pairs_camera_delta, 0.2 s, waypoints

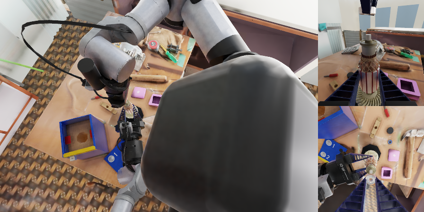R -133 -28 687, -11 31 95, 11 -94 32, 20. L -133 4 793, -14 -94 32, 99 -14 4, 38. Camera 889, 0 -32 -95

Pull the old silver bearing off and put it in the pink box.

R: position x=+24 y=-12 z=+12 rotation rx=+0.0 ry=+2.1 rz=+6.1 grip=-20 | L: position x=+0 y=+0 z=+0 grip=-38
